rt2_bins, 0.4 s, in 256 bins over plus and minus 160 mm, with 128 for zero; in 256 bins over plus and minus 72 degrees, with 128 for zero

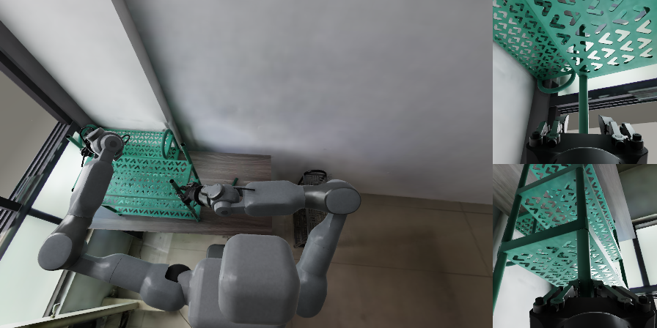R 350 279 531, 33 72 -61, -91 42 0, 18. L 513 698 577, 31 72 -62, -92 40 0, 46. Camera 25 -3 1383, 48 0 -88, 4 -100 2

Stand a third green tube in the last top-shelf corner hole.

0 128 131 125 128 128 128 255 128 128 128 128 128 128 124
